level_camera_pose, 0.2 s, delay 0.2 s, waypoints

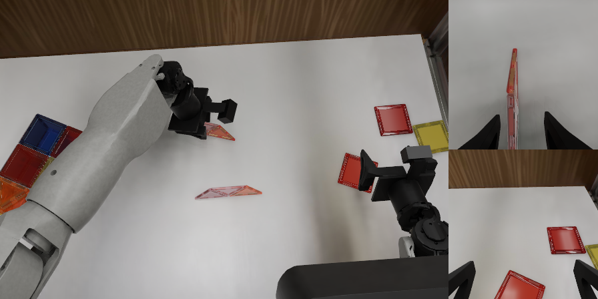R 321 852 323, -9 39 92, 100 3 9, 89. L -46 948 422, 33 94 -7, -23 0 -97, 41. Camera 1002, 0 93 36, 100 0 0
R580713331491539592600503509089 L488737355533594493477500403041

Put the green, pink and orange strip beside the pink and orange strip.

L488738356534594495479503402042
